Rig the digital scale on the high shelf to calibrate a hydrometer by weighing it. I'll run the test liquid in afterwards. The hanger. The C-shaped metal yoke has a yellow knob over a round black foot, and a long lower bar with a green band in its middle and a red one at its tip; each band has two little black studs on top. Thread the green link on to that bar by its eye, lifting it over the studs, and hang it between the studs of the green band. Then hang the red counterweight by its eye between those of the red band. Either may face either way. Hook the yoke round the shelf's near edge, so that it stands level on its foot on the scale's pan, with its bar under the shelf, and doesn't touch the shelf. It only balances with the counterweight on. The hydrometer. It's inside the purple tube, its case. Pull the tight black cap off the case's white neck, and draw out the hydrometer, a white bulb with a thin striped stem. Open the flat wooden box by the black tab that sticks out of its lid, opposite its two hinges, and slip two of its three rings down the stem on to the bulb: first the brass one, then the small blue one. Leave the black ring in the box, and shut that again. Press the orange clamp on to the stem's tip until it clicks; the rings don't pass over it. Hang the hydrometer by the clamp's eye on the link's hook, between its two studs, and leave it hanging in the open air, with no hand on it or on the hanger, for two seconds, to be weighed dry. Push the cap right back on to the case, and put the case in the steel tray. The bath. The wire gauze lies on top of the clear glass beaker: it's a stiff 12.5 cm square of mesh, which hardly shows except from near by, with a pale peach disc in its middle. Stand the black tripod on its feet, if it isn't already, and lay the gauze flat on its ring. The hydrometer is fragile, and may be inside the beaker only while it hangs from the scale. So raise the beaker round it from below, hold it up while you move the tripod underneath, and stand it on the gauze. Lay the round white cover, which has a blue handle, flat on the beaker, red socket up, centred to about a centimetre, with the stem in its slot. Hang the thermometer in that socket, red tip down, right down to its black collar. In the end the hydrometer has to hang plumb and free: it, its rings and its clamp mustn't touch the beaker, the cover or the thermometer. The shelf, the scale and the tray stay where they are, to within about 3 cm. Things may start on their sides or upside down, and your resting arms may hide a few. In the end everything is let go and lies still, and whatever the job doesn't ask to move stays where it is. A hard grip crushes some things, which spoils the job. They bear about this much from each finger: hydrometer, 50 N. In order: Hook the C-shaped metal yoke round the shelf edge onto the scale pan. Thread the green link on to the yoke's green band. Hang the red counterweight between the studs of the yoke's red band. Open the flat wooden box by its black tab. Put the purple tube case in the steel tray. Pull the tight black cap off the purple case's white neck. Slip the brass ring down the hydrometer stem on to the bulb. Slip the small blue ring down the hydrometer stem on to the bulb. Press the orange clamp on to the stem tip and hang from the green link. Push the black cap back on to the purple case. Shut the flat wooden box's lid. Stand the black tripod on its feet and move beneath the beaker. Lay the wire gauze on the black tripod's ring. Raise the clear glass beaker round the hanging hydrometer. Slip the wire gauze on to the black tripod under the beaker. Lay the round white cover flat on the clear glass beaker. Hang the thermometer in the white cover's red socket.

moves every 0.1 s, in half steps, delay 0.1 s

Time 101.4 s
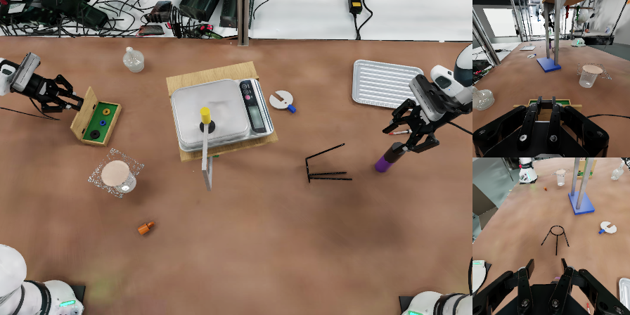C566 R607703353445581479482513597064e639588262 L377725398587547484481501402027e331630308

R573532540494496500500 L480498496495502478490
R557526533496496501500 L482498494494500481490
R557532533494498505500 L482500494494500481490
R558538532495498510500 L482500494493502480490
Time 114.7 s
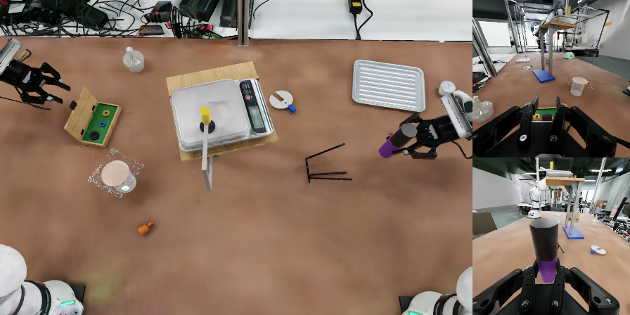C566 R612714356409538482479496598041e660601286 L371711397590536474473498404044e329636310

R419478435495480491490 L555518438496514545500
R419478433497480490490 L549516434498514544500
R445484447495486488490 L530514446499510535500
R448484445497488490490 L527514443499510535507
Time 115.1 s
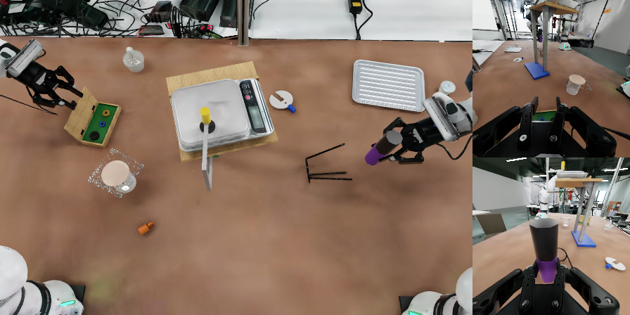C566 R600711349411537472469496595041e655598284 L382712392581549467466492406044e336626309

R447484440497488490490 L529516438501512538507
R439484434498488491490 L535520433501514541507
R429484426498488491490 L544518425504516544509
R424484423498488491490 L546514421505516546508
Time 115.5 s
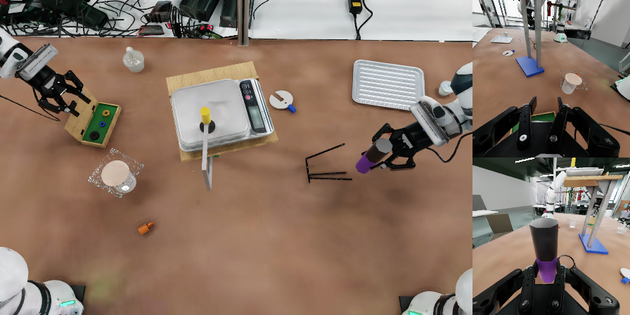C566 R590709340415538464460497592041e650596281 L389713384570559461461486409051e343617305

R424484423499490493490 L544512416506518544508
R443486446499496493490 L522510434506512537500
R445488447500498494490 L517512430507512536500
R442490447502500493490 L517514428510514536500
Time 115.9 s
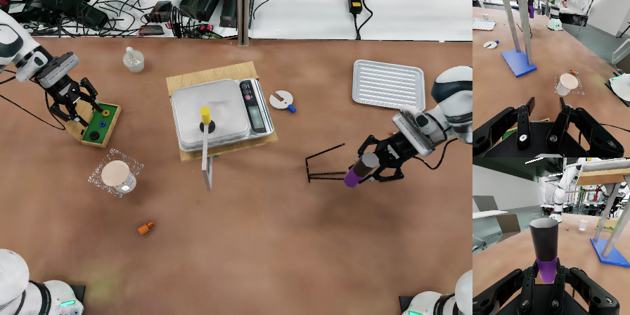C566 R581708330419538456452499588041e645594278 L397713376559568457456482412060e351609301

R432492439500498494490 L523516420510516539500
R446494452502500493490 L518514435510512533500
R443498449505500493490 L520512431511514535500
R440500446505500493490 L519512426514514535500
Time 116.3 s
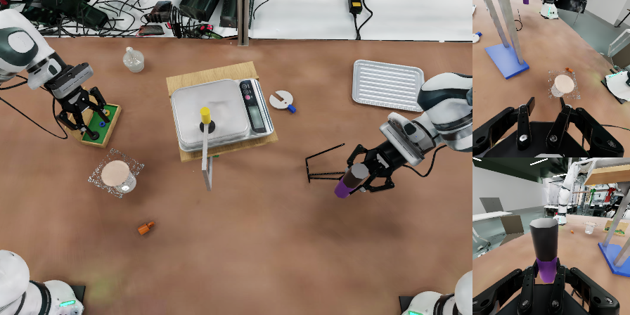C566 R574707322421537452448500585041e641592275 L403713368548575455452479415060e357602296

R432502439505498493490 L521512417514518538500
R428506430505498493490 L524512408517520538500
R425510430506496495490 L525510405520520538500
R426512429506496495490 L522510405522520539500
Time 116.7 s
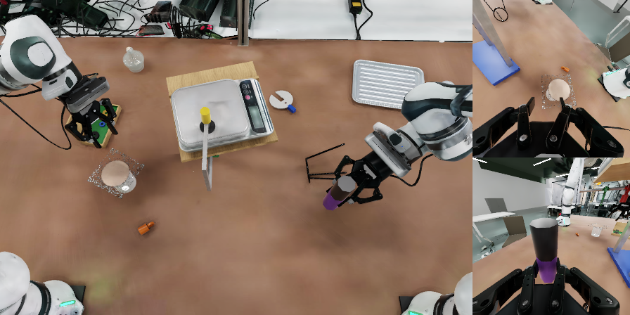C566 R564707312423537448444501583041e637591271 L411714357534582454447477419060e366596287

R448508452509500495490 L503508429520514533500
R450510453509500495490 L503508429520516530500
R447510453507500496490 L504508428522516529500
R440512448507500496490 L512510424522518529500
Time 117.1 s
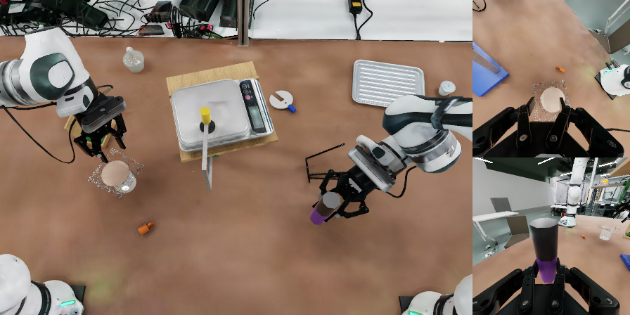C566 R555709303426538444440501580041e633590269 L417714346521588458442476422060e375590276

R450512456507500496490 L508508435521516524500
R453514461507500496490 L508506441519512523500
R461512470507502496490 L503504451518510518500
R464510476507502496490 L502504456517508514500
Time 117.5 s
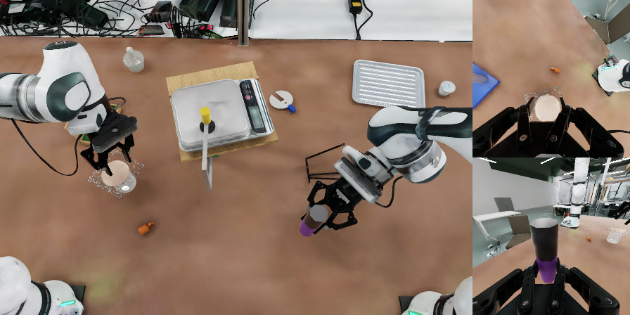C566 R548710296428538442438501578041e630590267 L421714337509592462437476426060e382588267

R466510479506502498490 L502506462516506513500
R469510482506504498490 L498506467515506511500
R473508486506504498490 L496506474515504511500
R474508488504504499490 L496506477513504510500
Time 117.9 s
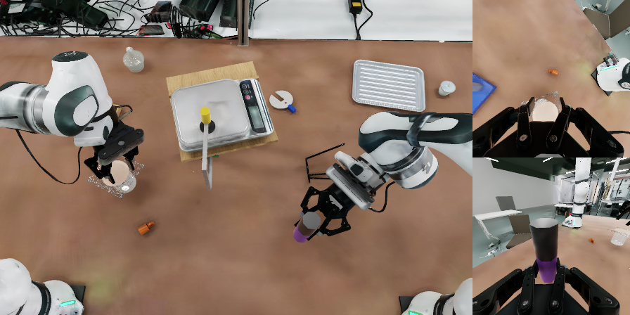C566 R544711292429539441436501577041e629590267 L424714332504594465435476428060e386587260

R477508488504504499490 L496504480513504510500
R477508491504504499490 L496504480512504508500
R475510490504504499490 L494504481512502508500
R478508493504506499490 L491506484512502508500
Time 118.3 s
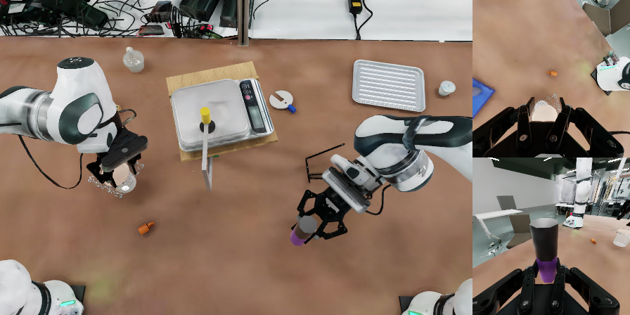C566 R542711290430539440435501576041e628590267 L426714329502594467433477429060e387587256

R482508497504506499490 L488506489511500507500
R486508499503506500490 L486506493511500507500
R488506502503506500490 L485506497510498505500
R488506502503506500490 L486506499508498506500
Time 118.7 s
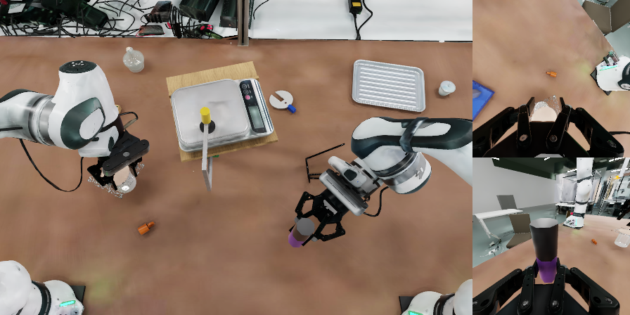C566 R541712289430540440435501576041e628590266 L426714328501595468433477429060e388587254

R488506502503506500490 L486506499508498506500
R488506502503506500490 L486506499508500506500
R488506502503506500490 L486506499508500506500
R488506502503506500490 L486506499508500506500
R490504501 L486506499508500506500
R494502500 L486506499508498506500
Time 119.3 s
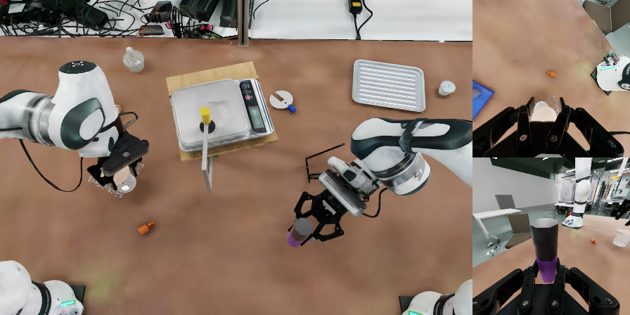C566 R540712290429540442436500577041e628590266 L426714328501595469433477429060e388587253

L486504499507498505500
R501500504 L487502498507498505500
R502500506 L489500499
R502498506 L492502499
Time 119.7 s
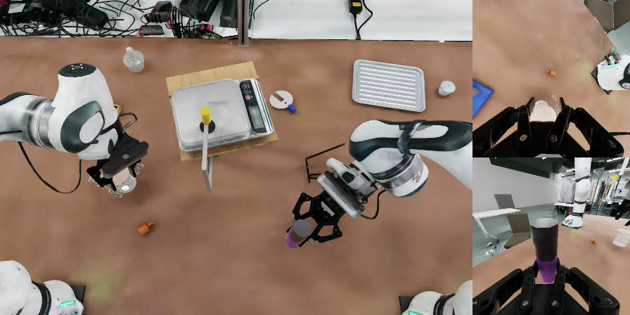C566 R539713289429540442437500577041e628590266 L425715327499596471433478429060e389587252

R504498505 L494502500
R504498505 L496502498
R504498505
R503498503
R503498503
R503498503
R479506484500498500490 L515500474507506505500
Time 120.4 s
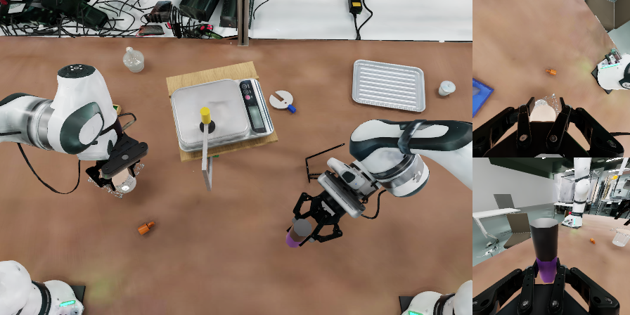C566 R539713289429540442437500578041e628590266 L425715327499596471434478429060e389587251

R456512467500494500490 L531498450511514507500
R436520450500492500490 L547496429515520508500
R444518456500492500490 L536496440515516508500
R437520457498492501490 L533492440518516509500
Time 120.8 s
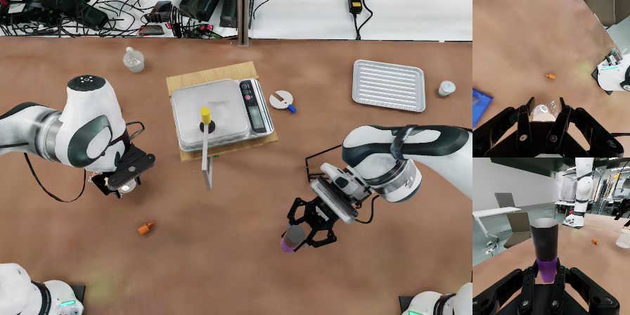C566 R535714285431542441435500576041e626590267 L430715321496597475430479432060e391588245

R431520462497492503490 L533492440518516506500
R418520462498492504490 L542492435517520504500
R428514474497492505490 L531496450514516504500
R423514474495492507490 L535494449513516502500
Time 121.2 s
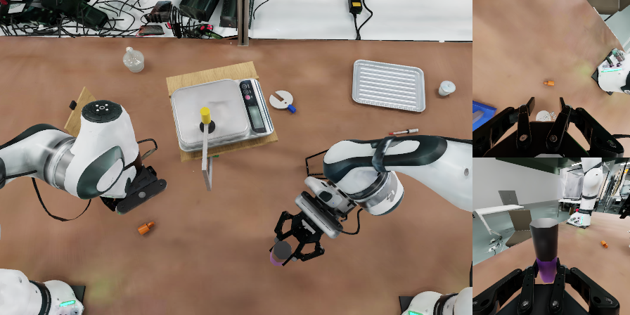C566 R529718278434543439432500574041e625591270 L436714313491598482425482437060e392589233

R418516475495492507490 L541494447513518502500
R410522472494492505490 L552494437511520501500
R422516477495492504490 L542494448510516499500
R418518478495492504490 L547494447510516499500
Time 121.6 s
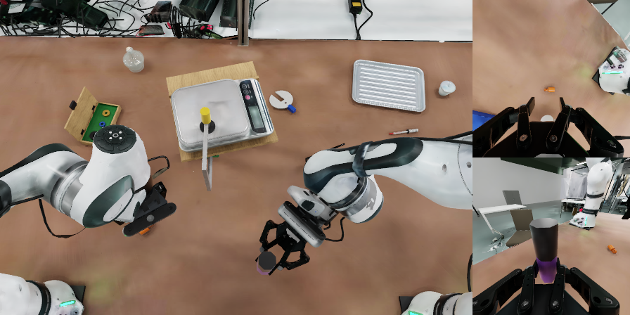C566 R519722272436543436429500570040e622596279 L443714303488599490419485444060e390592222

R414522479495490504490 L548492446510518499500
R407526477495488504490 L557492438512520498500
R425522483495490504490 L548494451509516498500
R425528485496488501490 L552492450507516496500
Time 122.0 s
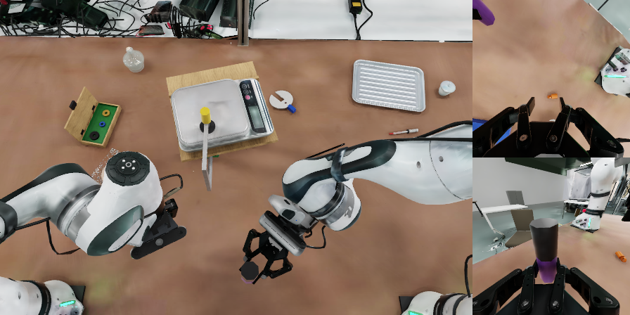C566 R509725267438542433426499568040e617602287 L451713294488599496414488451060e387594216

R424532488496488501490 L557490449505518496500
R414536489497486500490e451580568 L566488441505520496500
R428528493496490498490 L556488452502514496500
R432534495496492498490 L565486450502516496500
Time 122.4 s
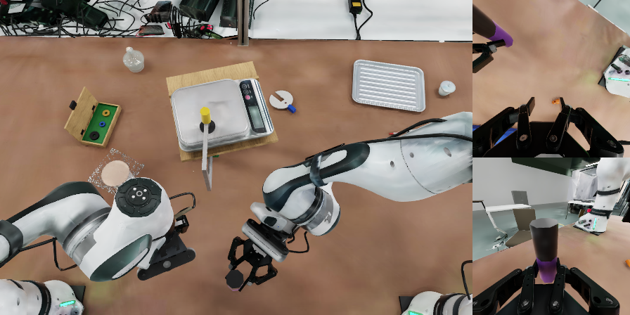C566 R501729263441541430423498564040e612608293 L457713288489599500410490457060e385595213

R439538499494494500490 L569486449500516494500
R443544501496492498490 L577484445499518493500
R453546503496494498490 L586484437496520493500
R461550507 L590484433495522491500
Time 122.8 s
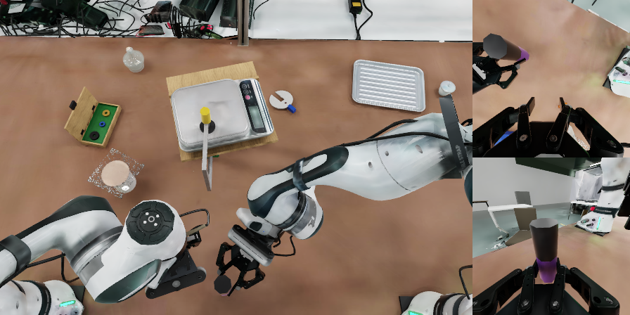C566 R494734260444541428421499561040e606616299 L465712281491600504407493464060e384595212

R471542509 L584488441494518492500
R479536513 L584490441489516493500
R483528514 L580492445486516493500
R486522514 L575492452486514493500
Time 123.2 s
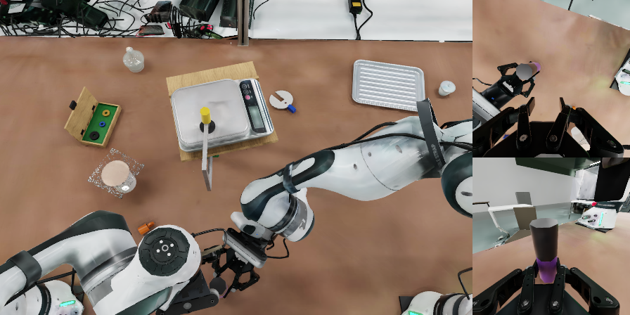C566 R491741259445540427420501560040e602622302 L475710273495600508403497474060e384596212

R486514514e504532526 L568492460486512496500
R486510512e505528525 L559492468487510498500
R486506512 L553492476487508498500
R485500510 L545490485490508498500
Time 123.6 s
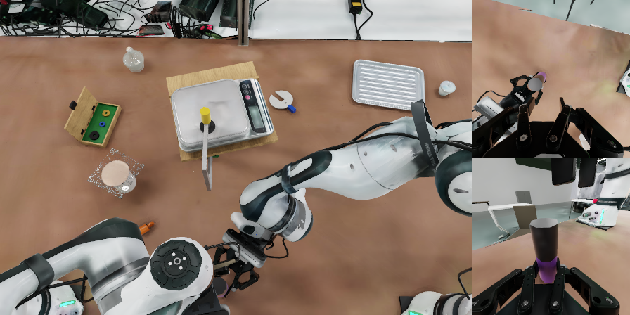C566 R491744260445541427420501560040e602625303 L483709266498600505402499480060e385594215

R485496510 L539490490492506499500
R485494510 L538492492492506499500
R485494510 L538492492494506500500
R486494512 L533492496494506500500
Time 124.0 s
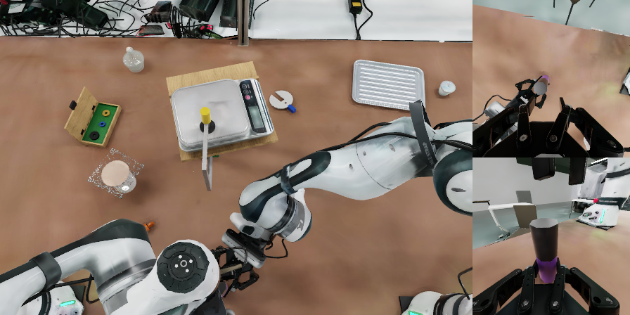C566 R491745260446541427420500559040e601626304 L486709264500600503402500482060e386593217

R491494511 L530490495494504500500
R495496507e516516518 L529490497494504500500
Re514512517 L526490499494504500500
L526490499493504501500
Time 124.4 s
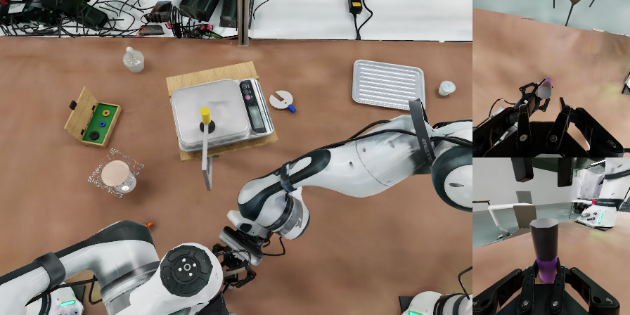C566 R489744261445541427420499559040e602628306 L488709263500600503401501484060e387593218

R504496499 L523492502493502501500
R504498499 L523492502493502501500
R504498499 L520492502493502501500
R504498499 L520490502494502500500
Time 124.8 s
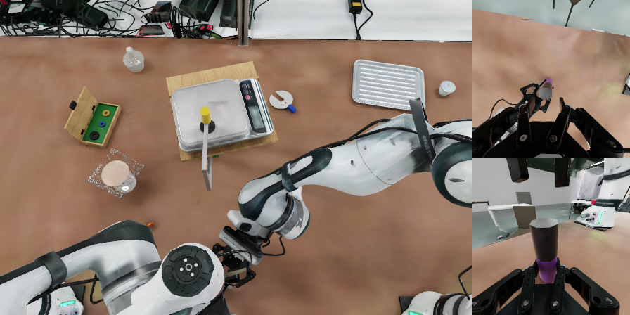C566 R489744261445540427420499560040e603629307 L488709263500600503401501484060e387593218

R504498499 L520490502
R504498499 L520490502
R504498499 L520490502
R504498499 L520490502
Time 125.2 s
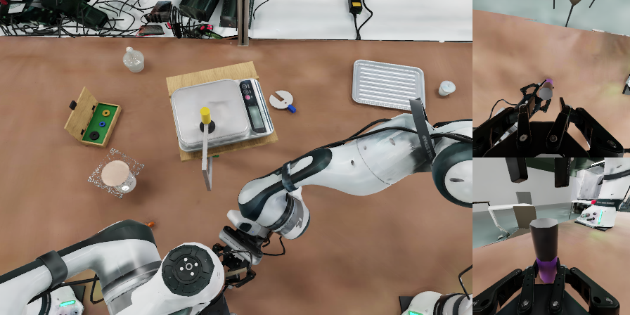C566 R489744261445540426420500560040e603629307 L488709263500600503401501484060e388593219

R504498499 L518490500496502501500
R503500497 L518490500496502501500
R505500496 L518490500496502501500
R505500496 L518490503496502501500
R505500496 L518490503496502501500
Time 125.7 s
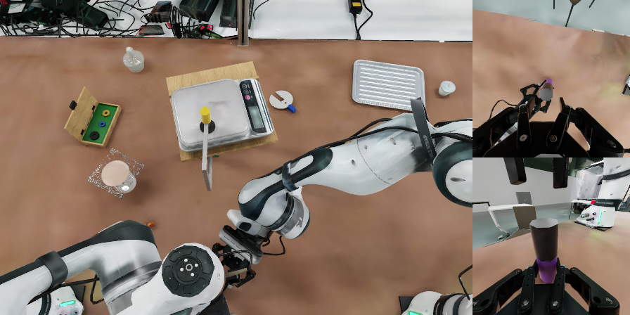C566 R489744261445540426420500560040e603629307 L488709263500600503401501484060e388593219

R505500496 L517492501493502501500
R505502496 L513494500493502501500
R505502496 L512496498493502501500
R505502496 L510496499494502502500
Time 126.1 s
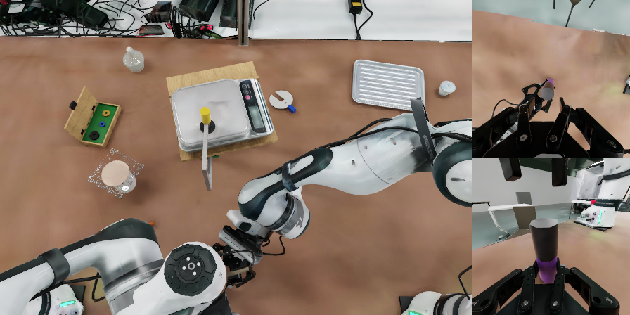C566 R489744261445540426420500560040e603629307 L489708263500600503401501485060e388592220

R505502496 L511494501
R506500498 L511494501
R504500499 L510494499
R504500499 L510496499
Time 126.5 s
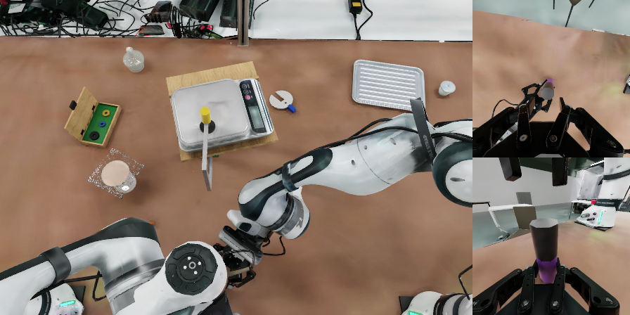C566 R489744261445540426420500560040e603629307 L489708263500600503401501485060e388592221

L510496499
L510496499
L510494499
L510494499
L510494499
L508494501
L508494501
L507496499
L506496498
L504496499
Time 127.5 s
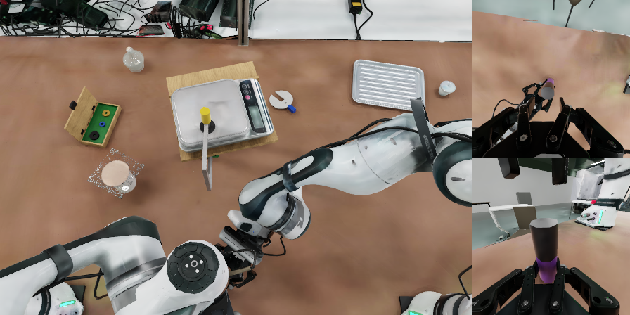C566 R489744261445540426420501560040e604629307 L490708263500600502401501485060e389592222

L504496499
L504496499
L504496499
L504502499
L504508499
L504524499
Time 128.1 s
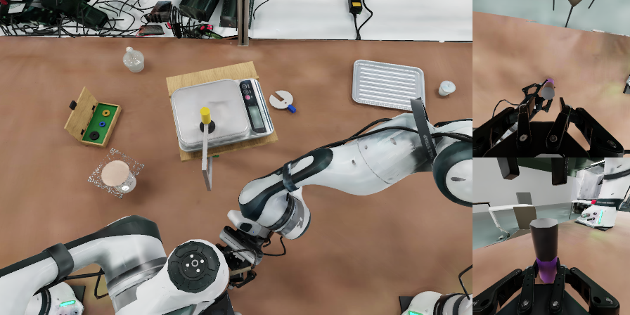C566 R489744261445540426420501560040e604629307 L490708263500600502401500485060e389592222

L506536500497498500500
L507546502
L504554502
L501554502
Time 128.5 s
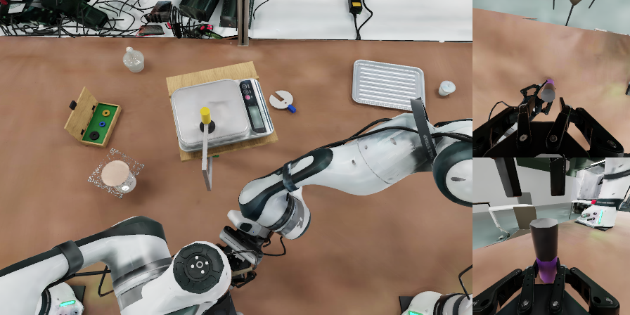C566 R489744261445540426420501560040e604629307 L491713263499600502401500484060e391591225

L500552500
L502544499
L502538499
L500526500
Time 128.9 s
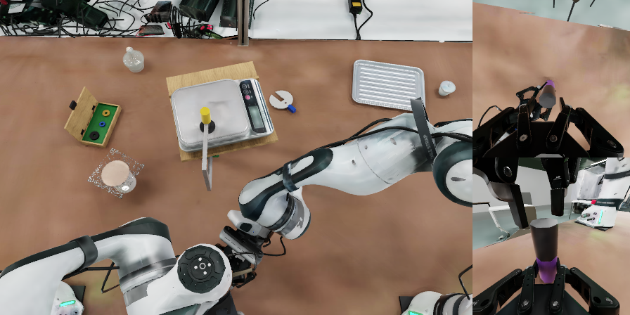C566 R489744261445540426420501560040e604629307 L491720263499600502401499484060e395591230

L500522500
L498522501
L498520501
L498522501
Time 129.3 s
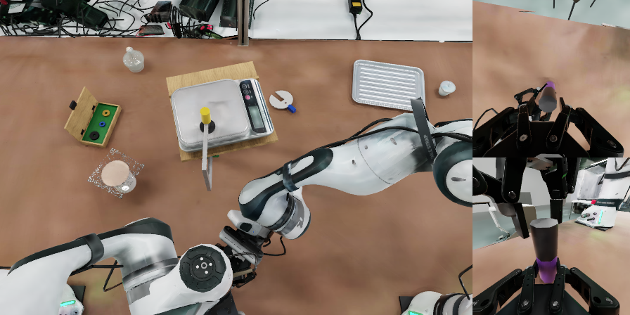C566 R489744261445540426420500560040e604629307 L491722263499600501401499484060e397591232

L498522501
L498518501
L498516501
L498514501
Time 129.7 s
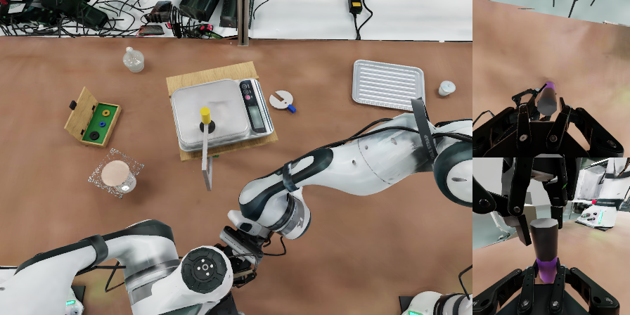C566 R489744261446540426420500559040e604628307 L491725263499600501401499484060e398591233

L498512501
L497510500
L497506500
L499506498
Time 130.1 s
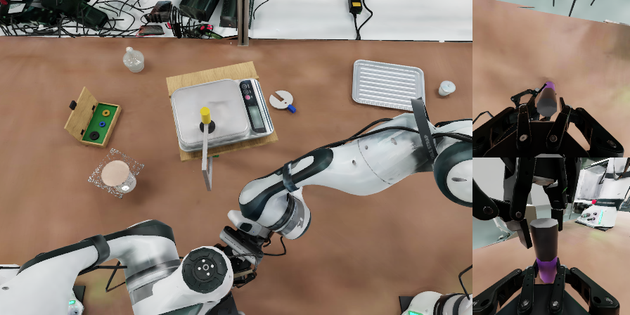C566 R489744261446540426420500559040e604628307 L491726263499600501401499484060e399591233

L499506498
L499506498
L500506500
L500506500
L497504500
L499504498
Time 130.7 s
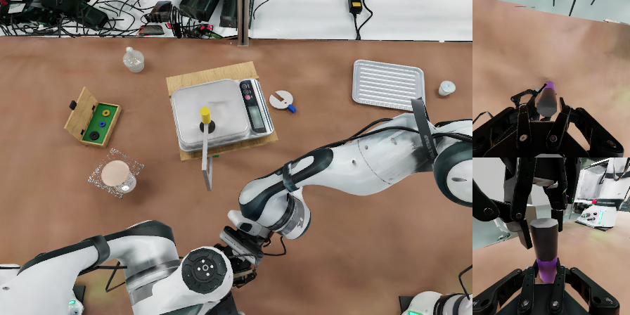C566 R489744261446540426420500559040e604628307 L491726264499600502401499484060e399591233

hold
hold
hold
hold
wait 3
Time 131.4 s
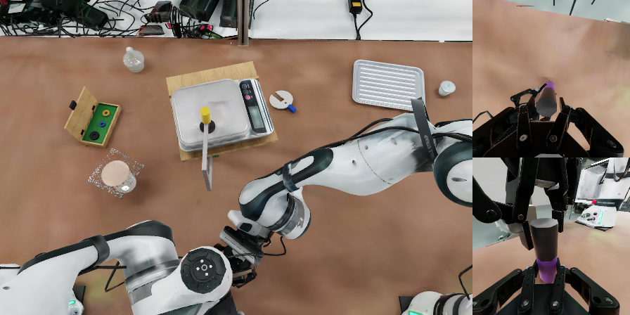C566 R489744261446540426420500559040e604628307 L491726264499600502401500484060e399591233

hold
hold
hold
hold
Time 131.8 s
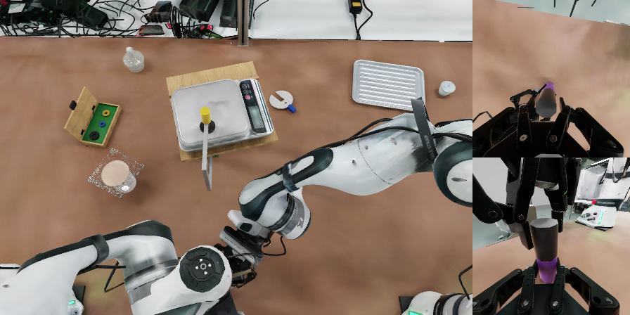C566 R489744261446540426420500559040e604628307 L491726263500600501401500484060e399591233

L498500501500502500460
L500500503500502500460
L500500503500502500460
L500500503500500500460
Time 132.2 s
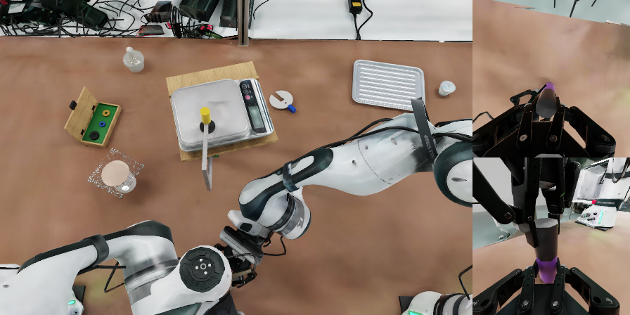C566 R489744261446540426420500559040e604628307 L491726263500600501401500484042e399591233

L500500503500500500460
L500500503500500500460
L500500503500500500460
hold
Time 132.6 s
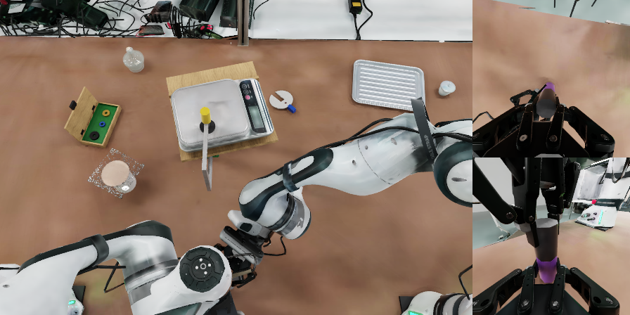C566 R489744261446540426420500559040e604628307 L491726263500600501401500484040e399591233

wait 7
L498498501
L498496501
L500490500
L498486501
L500480500
L500474500
L500470500
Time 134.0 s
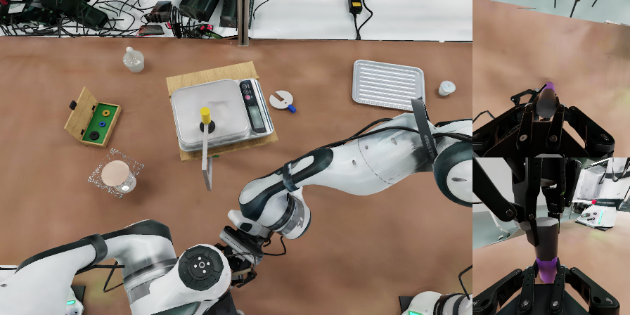C566 R489744261446540426420500560040e604628307 L491726263501600500401501484040e398591233

L500468500
L500464500
L500462500
L500454500
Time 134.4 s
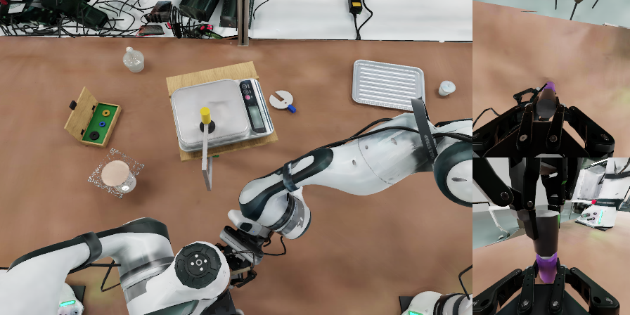C566 R489744261446540426420500560040e604628307 L491723264502600500401502483040e396590233

L499448498
L497440497502504506490
L496434498504502505490
L497432500507502505490
